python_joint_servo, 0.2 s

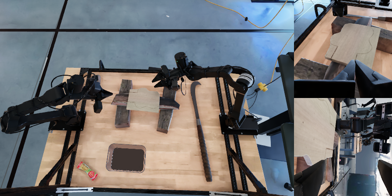R joints -38 110 62 22 -59 -110, 177 -6 183, -38 90 -22, -4 22 97, 60. L joints 28 31 30 -27 11 6, 86 223 226, 23 -85 -47, -96 -26 0, 0. Camera -302 25 1027, 42 1 -91, 2 -100 0
right.servo_j([-0.669, 1.924, 1.087, 0.381, -1.032, -1.928])
right.gripper.move(0.060)
left.servo_j([0.497, 0.540, 0.526, -0.478, 0.189, 0.097])
left.gripper.move(0.000)

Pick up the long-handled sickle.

right.servo_j([-0.631, 1.775, 0.967, 0.250, -0.937, -1.976])
